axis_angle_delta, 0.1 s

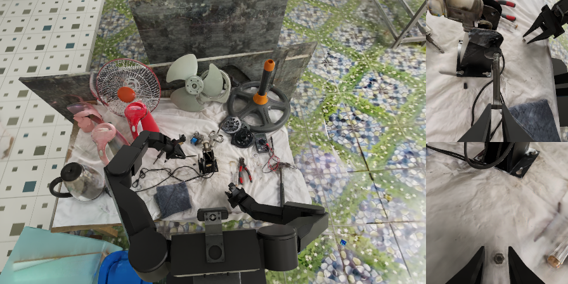R 353 -93 22, 63 49 -60, 61 -79 0, 25. L 504 136 175, -20 -65 -73, -94 -7 32, 11. Camera -92 1 1385, 49 -2 -87, -6 -100 -1

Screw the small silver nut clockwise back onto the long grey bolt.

right position: 0.1 -0.4 -0.6; rotation: -0.31 0.24 -0.92 0.7; gripper: 2.7
left position: 0.0 0.0 0.0; rotation: 0.44 -0.35 -0.82 0.1; gripper: 0.0
